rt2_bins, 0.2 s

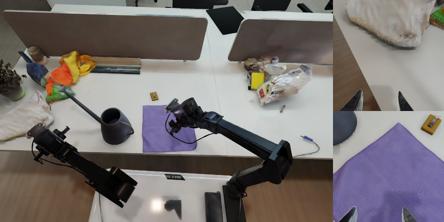R 274 1 170, 40 54 -74, 81 -59 0, 43. L 150 560 162, 43 74 -52, 86 -51 0, 34. Camera -151 32 926, 53 0 -85, 4 -100 2

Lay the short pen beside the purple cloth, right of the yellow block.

0 133 106 125 129 127 117 127 128 128 128 128 128 128 153
